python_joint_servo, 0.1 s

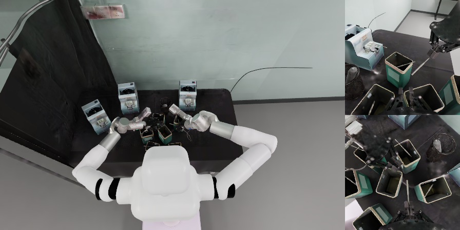R joints 93 55 -101 -118 97 47 -16, 411 -71 202, 35 43 -83, 81 -59 3, 2. L joints -34 43 48 -91 -39 18 -41, 449 31 161, 25 -88 -39, -94 -31 9, 13. Camera -128 -20 1319, 48 -2 -88, -1 -100 1
right.servo_j([1.620, 0.957, -1.757, -2.055, 1.685, 0.814, -0.271])
right.gripper.move(0.002)
left.servo_j([-0.596, 0.747, 0.835, -1.595, -0.675, 0.318, -0.723])
left.gripper.move(0.013)

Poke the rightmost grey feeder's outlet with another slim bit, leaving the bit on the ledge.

right.servo_j([1.604, 0.972, -1.769, -2.024, 1.678, 0.755, -0.298])
right.gripper.move(0.000)
left.servo_j([-0.517, 0.724, 0.786, -1.676, -0.774, 0.435, -0.553])
left.gripper.move(0.014)
